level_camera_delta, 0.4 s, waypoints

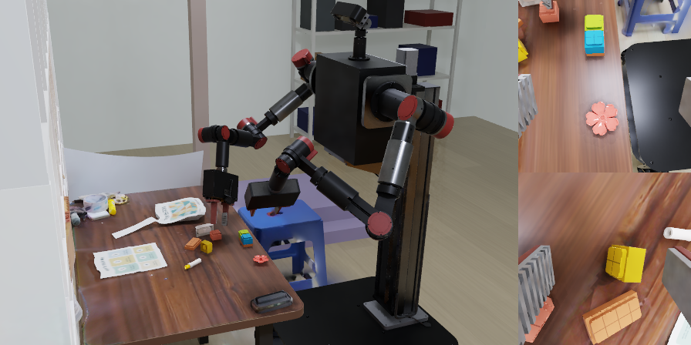R -129 815 1773, -4 87 -49, -52 -44 -74, 53. L 16 721 1640, -17 73 66, 97 0 25, 69. Camera 904, 0 34 94, 100 0 0

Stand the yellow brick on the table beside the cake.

R479529490515448556499 L500500500500500500499
